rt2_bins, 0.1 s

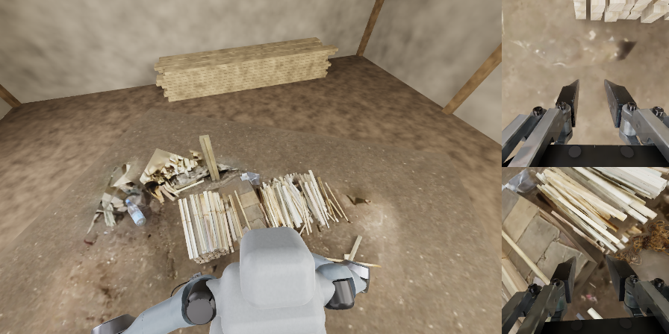R 370 -111 235, 62 -6 -79, -50 -80 -33, 37. L 144 369 111, 40 13 -91, 29 -96 0, 29. Camera -67 44 1472, 63 -2 -78, -7 -100 -3

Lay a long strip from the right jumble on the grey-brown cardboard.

0 125 116 125 128 129 122 164 128 128 128 128 128 128 179
